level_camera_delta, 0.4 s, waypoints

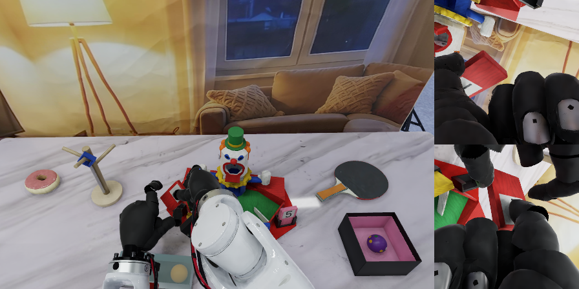R -90 514 387, -84 47 26, -49 -47 -73, 8, tips -48 -119 188, -38 -134 192, -50 -116 104, -25 -109 113, -14 -106 107. L -127 546 373, 59 31 75, -63 -40 66, 55, tips -34 104 213, -19 165 217, -23 116 122, -2 109 119, 11 106 111. Camera 695, -1 69 72, 100 1 0

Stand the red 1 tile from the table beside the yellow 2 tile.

R501503508501500498492i500500500 L497493493500500500505i499501500
